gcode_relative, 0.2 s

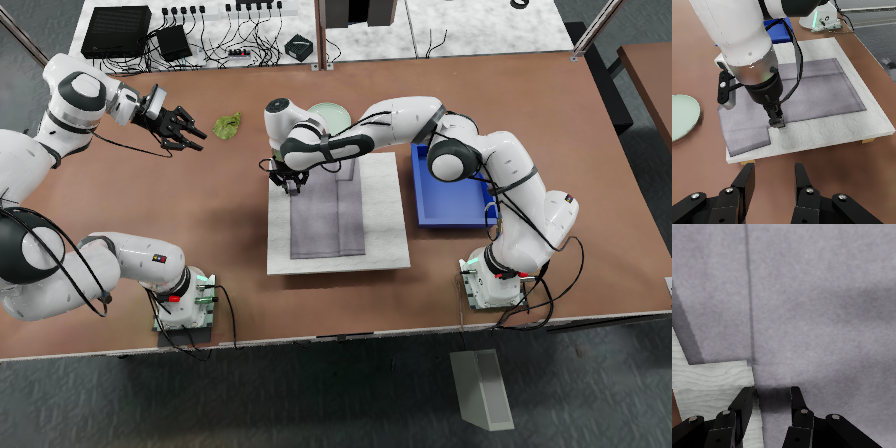R 299 144 107, -21 -3 -98, -2 -100 3, 37. L 339 384 357, -15 -71 -69, -98 21 0, 37. Camera -286 29 1193, 38 -2 -93, -7 -100 0

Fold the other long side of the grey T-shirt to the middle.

T1 G91 G1 X-0.2 Y0.2 Z-0.3 A0.0 B0.0 C0.0 S32.4
T2 G91 G1 X0.0 Y0.0 Z0.0 A0.0 B0.0 C0.0 S36.2
